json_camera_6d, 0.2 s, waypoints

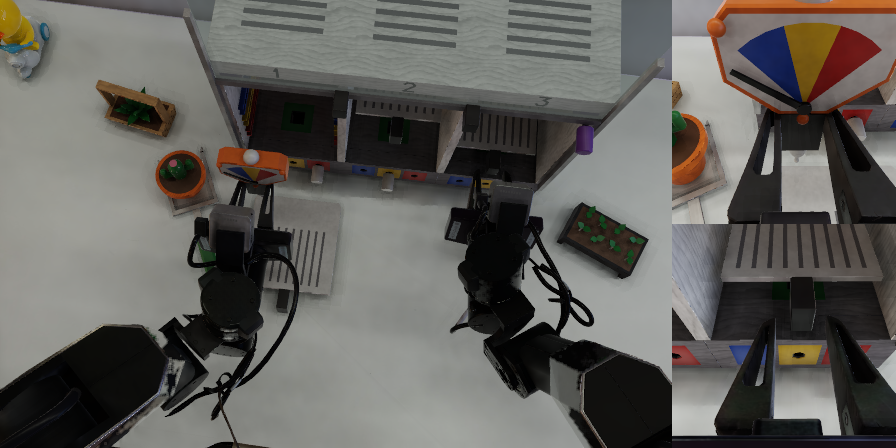R 195 -54 830, 11 -83 55, 99 11 -3, 31. L -96 -44 791, 12 -90 41, 99 12 -3, 26. Camera 855, 0 -26 -97
{"right": {"position": [0.195, -0.054, 0.830], "rotation": [0.039, -0.546, -0.837, 0.993, 0.114, -0.029], "gripper": 0.031}, "left": {"position": [-0.096, -0.044, 0.791], "rotation": [0.018, -0.415, -0.909, 0.993, 0.117, -0.034], "gripper": 0.026}}

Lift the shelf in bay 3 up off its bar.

{"right": {"position": [0.198, -0.071, 0.835], "rotation": [0.036, -0.544, -0.838, 0.992, 0.119, -0.035], "gripper": 0.032}, "left": {"position": [-0.096, -0.044, 0.791], "rotation": [0.016, -0.416, -0.909, 0.993, 0.113, -0.034], "gripper": 0.000}}
